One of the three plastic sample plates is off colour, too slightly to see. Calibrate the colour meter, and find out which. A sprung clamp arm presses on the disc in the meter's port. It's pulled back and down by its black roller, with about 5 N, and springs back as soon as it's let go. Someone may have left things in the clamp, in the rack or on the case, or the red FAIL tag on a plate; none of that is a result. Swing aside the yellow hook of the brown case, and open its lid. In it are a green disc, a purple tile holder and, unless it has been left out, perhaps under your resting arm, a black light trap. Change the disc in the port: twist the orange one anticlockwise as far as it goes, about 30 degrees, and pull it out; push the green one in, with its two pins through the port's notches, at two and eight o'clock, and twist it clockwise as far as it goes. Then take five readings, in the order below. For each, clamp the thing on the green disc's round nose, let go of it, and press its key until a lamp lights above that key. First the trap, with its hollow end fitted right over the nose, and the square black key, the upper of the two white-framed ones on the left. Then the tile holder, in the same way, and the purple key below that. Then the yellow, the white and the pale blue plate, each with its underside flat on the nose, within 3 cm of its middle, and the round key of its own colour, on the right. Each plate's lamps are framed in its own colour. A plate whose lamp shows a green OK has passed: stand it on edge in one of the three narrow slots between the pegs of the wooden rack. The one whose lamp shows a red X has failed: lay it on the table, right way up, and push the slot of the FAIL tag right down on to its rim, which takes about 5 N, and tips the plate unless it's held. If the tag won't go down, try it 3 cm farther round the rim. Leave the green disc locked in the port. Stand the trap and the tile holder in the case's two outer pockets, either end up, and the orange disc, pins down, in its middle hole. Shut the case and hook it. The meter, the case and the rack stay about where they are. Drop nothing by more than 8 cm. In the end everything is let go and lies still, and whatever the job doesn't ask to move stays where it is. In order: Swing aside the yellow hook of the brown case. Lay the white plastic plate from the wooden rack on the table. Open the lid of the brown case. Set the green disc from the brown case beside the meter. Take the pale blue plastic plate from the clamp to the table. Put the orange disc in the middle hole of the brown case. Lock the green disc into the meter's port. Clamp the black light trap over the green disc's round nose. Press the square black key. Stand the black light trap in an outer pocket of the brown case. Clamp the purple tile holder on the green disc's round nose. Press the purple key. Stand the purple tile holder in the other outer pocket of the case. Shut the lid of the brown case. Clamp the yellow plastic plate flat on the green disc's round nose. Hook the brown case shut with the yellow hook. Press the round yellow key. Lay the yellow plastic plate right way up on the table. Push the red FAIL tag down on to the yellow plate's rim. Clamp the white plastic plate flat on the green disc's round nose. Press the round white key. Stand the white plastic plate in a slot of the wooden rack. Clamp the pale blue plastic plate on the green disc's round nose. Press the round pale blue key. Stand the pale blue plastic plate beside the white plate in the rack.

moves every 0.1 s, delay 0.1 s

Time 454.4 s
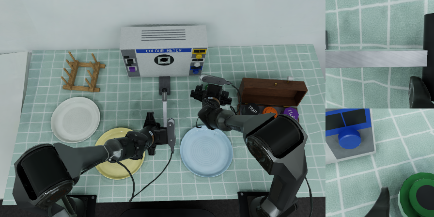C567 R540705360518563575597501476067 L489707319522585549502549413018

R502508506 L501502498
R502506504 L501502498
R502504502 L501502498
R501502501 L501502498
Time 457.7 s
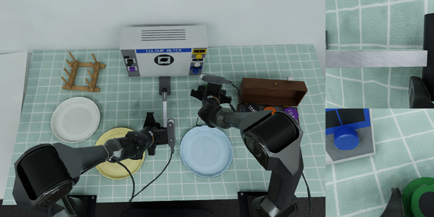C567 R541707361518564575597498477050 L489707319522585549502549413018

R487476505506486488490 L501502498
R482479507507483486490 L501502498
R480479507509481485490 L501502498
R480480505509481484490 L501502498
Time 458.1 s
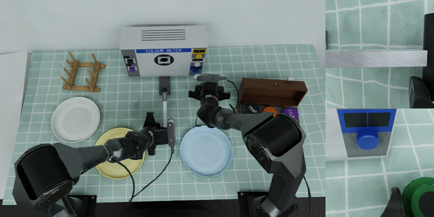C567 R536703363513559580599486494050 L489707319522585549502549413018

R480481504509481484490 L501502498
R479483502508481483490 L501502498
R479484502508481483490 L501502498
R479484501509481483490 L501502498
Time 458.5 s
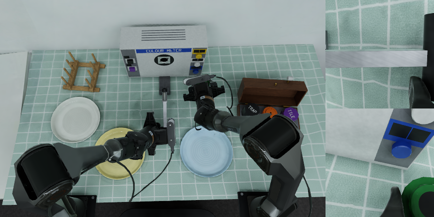C567 R529699364504552585594470514050 L489707319522585549502549413018

R480485500509481483490 L501502498
R480485500509481483490 L501502498
R480486500509481483490 L501502498
R481486501509481484490 L501502498
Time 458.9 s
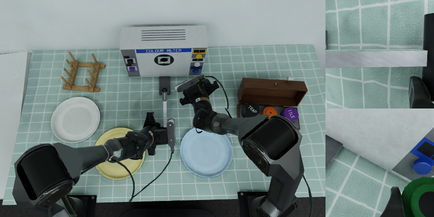C567 R523697364494546589582452530050 L489707319522585549502549413018

R482486502510482484490 L501502498
R483486502510482484490 L501502498
R483486503510482483490 L501502498
R485487503510482483490 L501502498
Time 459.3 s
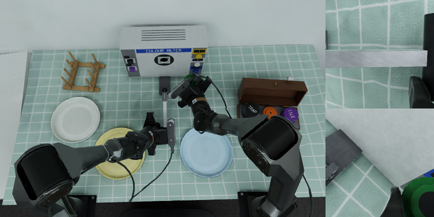C567 R516694364482541589565437542050 L489707319522585549502549413018

R487488504511482484490 L501502498
R488488504511482484490 L501502498
R488488503510483484490 L501502498
R488489502510483484490 L501502498
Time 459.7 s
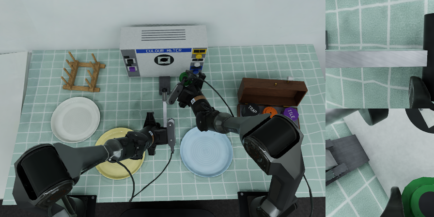C567 R512692365470537588542423547050 L489707319522585549502549413018

R489489502510483484490 L501502498
R489488502510483484490 L501502498
R489487501510483484490 L501502498
R488486501511483484490 L501502498
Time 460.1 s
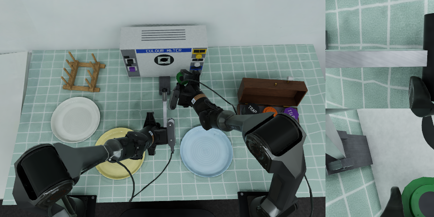C567 R509692364460537584517413547050 L489707319522585549502549413018

R488484501511483485490 L501502498
R488482501511483485490 L501502498
R488482501511483485490 L501502498
R488481500512482485490 L501502498
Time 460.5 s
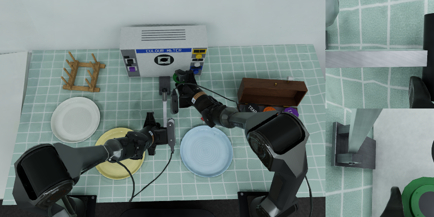C567 R506691364451539578492409540050 L489707319522585549502549413018

R488481500513482486490 L501502498
R488481501513483486490 L501502498
R487481501513483486490 L501502498
R488481502513484485490 L501502498
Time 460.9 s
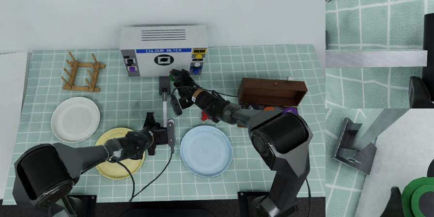C567 R502690363442541571469409527050 L489707319522585549502549413018

R488482503513484485490 L501502498
R489482505514484485490 L501502498
R490483506514485485490 L501502498
R490485507511492490490 L501502498
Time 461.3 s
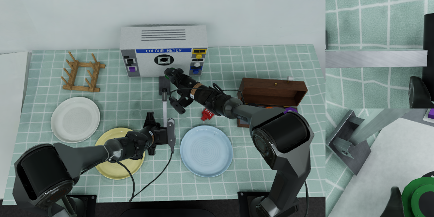C567 R499688364437543564449414508050 L489707319522585549502549413018

R491488507507498495490 L501502498
R491491507504501498490 L501502498
R490493506502503500490 L501502498
R490493506502503500490 L501502498
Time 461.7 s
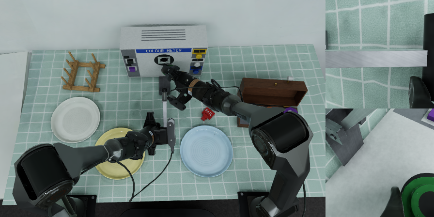C567 R497686366438544565444417503050 L489707319522585549502549413018

R490493507502504500490 L501502498
R493493505502503500490 L501502498
R495493503 L501502498
R496493502 L501502498
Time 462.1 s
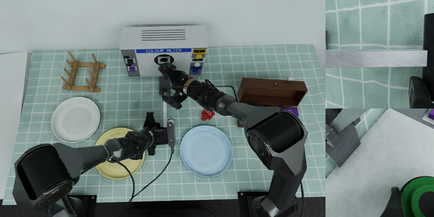C567 R495686367441544568442418503050 L489707319522585549502549413018

R497493502 L501502498
R497493502 L501502498
R496493501 L501502498
R497493501 L501502498
R497493501 L501502498
R497493501 L501502498
R497492501 L501502498
R496492501 L501502498
R497493501 L501502498
R497493501 L501502498
R497493501 L501502498
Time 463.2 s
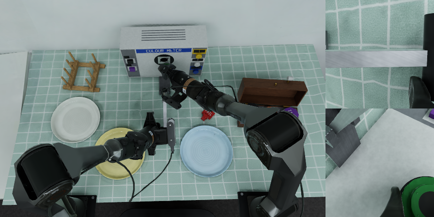C567 R495686368441544568442418503050 L489707319522585549502549413018

R497493501 L501502498
R497494501 L501502498
R497494501 L501502498
R497494501 L501502498
R498494501 L501502498
R498494501 L501502498
R498494501 L501502498
R498495501 L501502498
R498495501 L501502498
R498495501 L501502498
R498495501 L501502498
R498495501 L501502498
R498495500 L501502498
R498496500 L501502498
R499496500 L501502498
R499496500 L501502498
R499496500 L501502498
R500495505 L501502498
R500494509501499501490 L501502498
R500494511 L501502498
R501498511 L501502498
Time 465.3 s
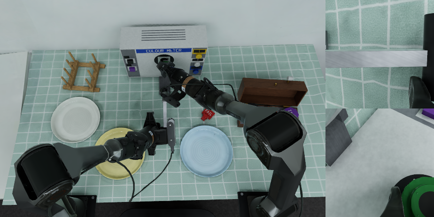C567 R494684370440542568444417502050 L489707319522585549502549413018

R502500510 L501502498
R501500509 L501502498
R501499508 L501502498
R500499507 L501502498
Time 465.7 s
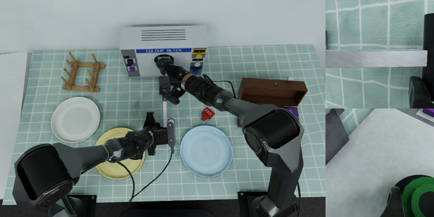C567 R493685372440543567443418501050 L489707319522585549502549413018

R500499505500500501490 L501502498
R499499504500499501490 L501502498
R501499503500495501490 L501502498
R502499503500492500490 L501502498
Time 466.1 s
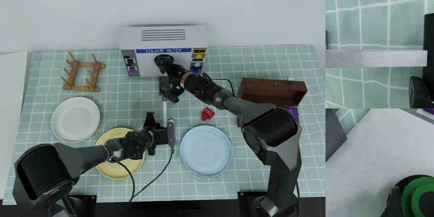C567 R493685373439543566443418501050 L489707319522585549502549413018

R500499504500493501490 L501502498
R499499506500495501490 L501502498
R499498505 L501502498
R499498504 L501502498
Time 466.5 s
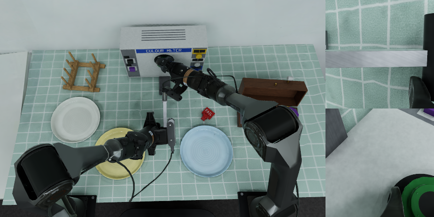C567 R493685374435544562443418498050 L489707319522585549502549413018

R499498504 L501502498
R499498504 L501502498
R499498504 L501502498
R499498504 L501502498
R499498504 L501502498
R499498504 L501502498
R499498504 L501502498
R499498504 L501502498
R499498504501499505490 L501502498
R499498504501499509490 L501502498
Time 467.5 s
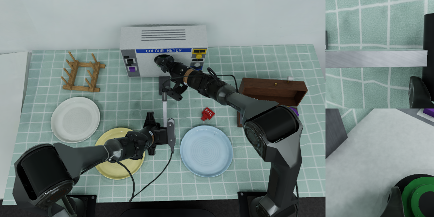C567 R493685373435544562443418498050 L489707319522585549502549413018

R499497504501499516490 L501502498
R499497503501500521490 L501502498
R499496503501500524490 L501502498
R499496503501500525490 L501502498
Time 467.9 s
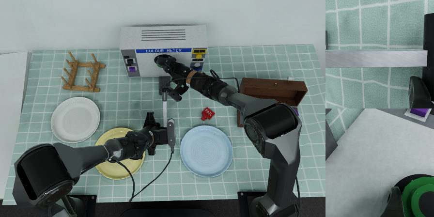C567 R493684373427531561460408498050 L489707319522585549502549413018

R499496503501499525490 L501502498
R499496502501499525490 L501502498
R499496502500499525490 L501502498
R500496502500500525490 L501502498
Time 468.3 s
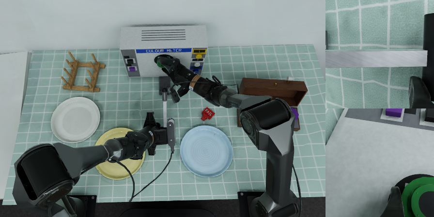C567 R492684374421510561486401498050 L489707319522585549502549413018

R501497502500501517490 L501502498
R501498503500501509490 L501502498
R501499503499501505490 L501502498
R501499502499501504490 L501502498
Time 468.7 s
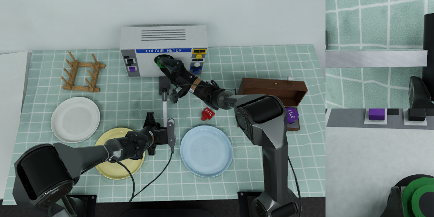C567 R492683374421500561498400497050 L489707319522585549502549413018

R501499502499501504517 L501502498
R501499503499501504517 L501502498
R501499503499501503514 L501502498
L501502498
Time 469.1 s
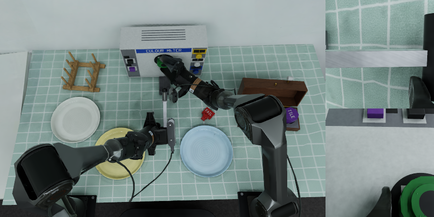C567 R492683374421499561500400497066 L489707319522585549502549413018

L501502498
L501502498
R505500494499500500500 L501502498
R509500489499500497500 L501502498
R508501489499500497500 L501502498
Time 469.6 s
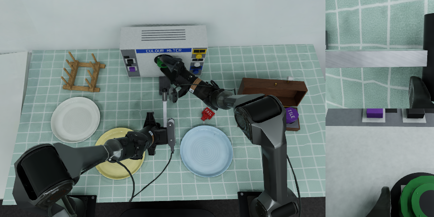C567 R493684373421500561499400499066 L489707319522585549502549413018

R508498489500500496500 L501502498
R509497490501500496500 L501502498
R509498489501500495500 L501502498
R509499490501499495500 L501502498
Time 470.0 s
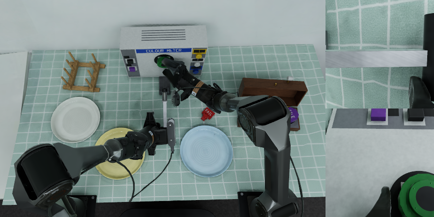C567 R495683370421502562497400499066 L489707319522585549502549413018

R508499490500499495500 L501502498
R508499491500500495500 L501502498
R508500491500500495500 L501502498
R506500493500500495500 L501502498
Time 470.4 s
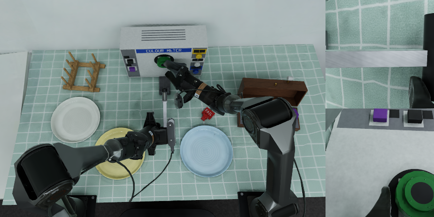C567 R497683368421505561494400500066 L489707319522585549502549413018

R505501495500500496500 L501502498
R504500496 L501502498
R503500497 L501502498
R503500498 L501502498
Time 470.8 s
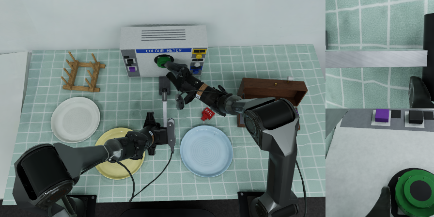C567 R497683367421506561492400500066 L489707319522585549502549413018

R503500498 L501502498
R503500497 L501502498
R503500498 L501502498
R503500498 L501502498
R502500497 L501502498
R502500497 L501502498
R502500498 L501502498
R502500497 L501502498
R502500497 L501502498
R502500497 L501502498
R502500497 L501502498
R502500497 L501502498
R502500498 L501502498
L501502498
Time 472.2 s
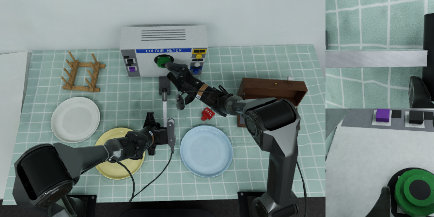C567 R498683367421507562491400500066 L489707319522585549502549413018

L501502498
L501502498
L501502498
L501502498
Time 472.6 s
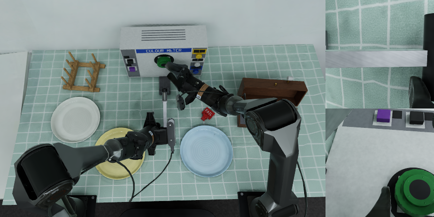C567 R498683366421507561490400499066 L489707319522585549502549413018

L501502498
L501502498
L501502498
R506500498497502503500 L501502498
R512500497494505505500 L501502498
R520499494489508509500 L501502498
R526496493486511513500 L501502498
R530494492485513515500 L501502498
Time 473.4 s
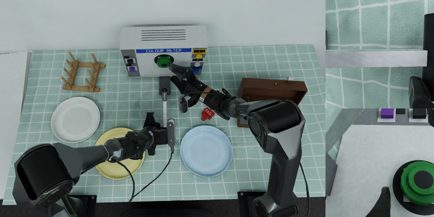C567 R503684364425510566495401510066 L489707319522585549502549413018

R531493491485514516500 L501502498
R532494491485515516500 L501502498
R532495491485515516500 L501502498
R532495491486515517500 L501502498
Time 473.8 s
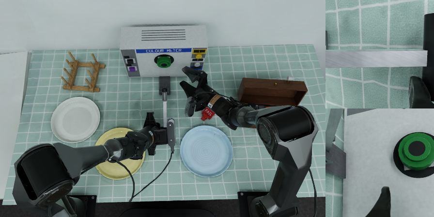C567 R514683360435513575512405527066 L489707319522585549502549413018

R531496490486515517500 L501502498
R531496490486514516500 L501502498
R531497489486514516500 L501502498
R532499489486515516500 L501502498
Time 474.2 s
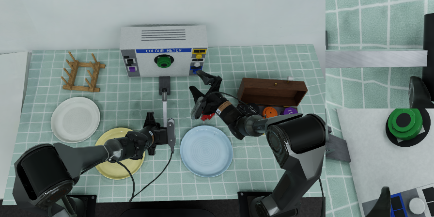C567 R524682356445516582532413538066 L489707319522585549502549413018

R532502488486516516500 L501502498
R532503488486516516500 L501502498
R532503488486516516500 L501502498
R532503487486516516500 L501502498
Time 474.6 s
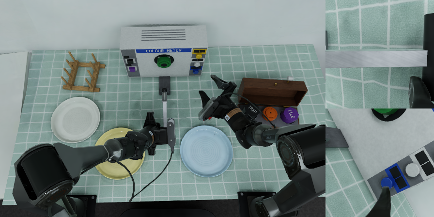C567 R534682351457521588552426543066 L489707319522585549502549413018

R532504486486516516500 L501502498
R531505485486516516500 L501502498
R531506485487516516500 L501502498
R530507484487516515500 L501502498
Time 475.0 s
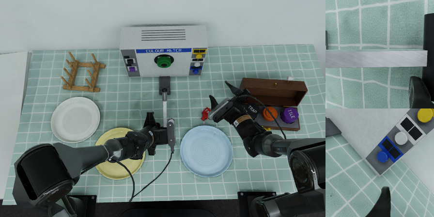C567 R544683346468528591570443542066 L489707319522585549502549413018

R530507484488516516500 L501502498
R529508483488517516500 L501502498
R529508483488517516500 L501502498
R528509483488517516500 L501502498
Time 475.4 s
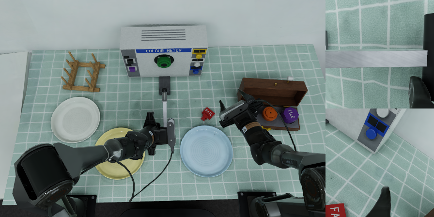C567 R553685340480536591585460535066 L489707319522585549502549413018

R528509482488517516500 L501502498
R527510482489518515500 L501502498
R527510481489518515500 L501502498
R526511481489518515500 L501502498
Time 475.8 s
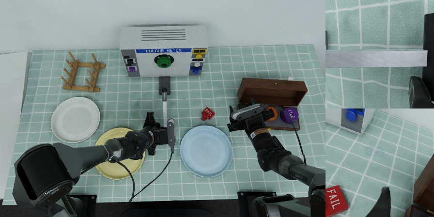C567 R563687334491545589595478521066 L489707319522585549502549413018

R525511481490518515500 L501502498
R516508487493513511500 L501502498
R514507488494512510500 L501502498
R513506489494511509500 L501502498
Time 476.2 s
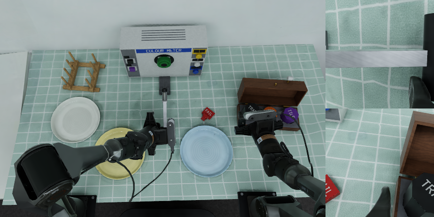C567 R569690328498552585599492507066 L489707319522585549502549413018

R513506489494511509500 L501502498
R510506491496508507500 L501502498
R506507497498505504500 L501502498
R503507502499503502500 L501502498
